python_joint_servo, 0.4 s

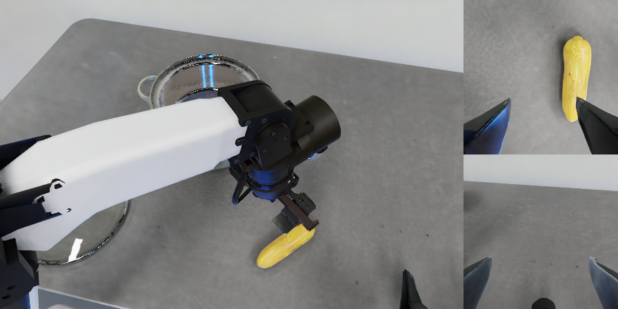R joints 2 0 1 -13 -8 -2, 237 -270 118, 95 17 -25, 17 -99 -2, 87. L joints -47 114 103 -66 -3 -8, 303 -11 127, 17 -12 -98, -62 -78 -1, 59. Camera 65 1 604, 54 13 -83, 23 -97 0
right.servo_j([0.042, 0.007, 0.014, -0.220, -0.147, -0.027])
right.gripper.move(0.087)
left.servo_j([-0.825, 1.982, 1.804, -1.156, -0.053, -0.141])
left.gripper.move(0.059)

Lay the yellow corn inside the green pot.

left.servo_j([-0.891, 2.006, 1.768, -1.125, -0.055, -0.162])
left.gripper.move(0.060)
